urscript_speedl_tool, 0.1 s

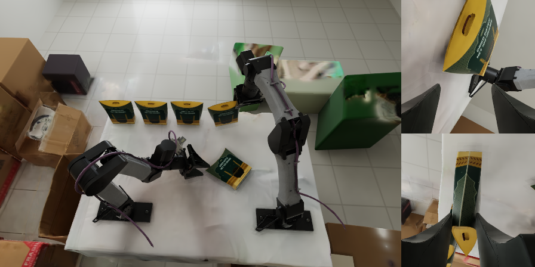R 148 786 614, 2 98 18, 14 18 -97, 29. L 4 903 370, 87 44 24, 41 -90 15, 63. Camera 959, -1 86 51, 100 1 0

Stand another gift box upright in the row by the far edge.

speedl(in_tool([-0.006, 0.001, 0.049, -0.25, -0.12, 0.51]), a=5) # right
rq_move(186) # right
speedl(in_tool([0.000, 0.000, 0.000, -0.01, 0.04, 0.00]), a=5) # left
rq_move(68) # left
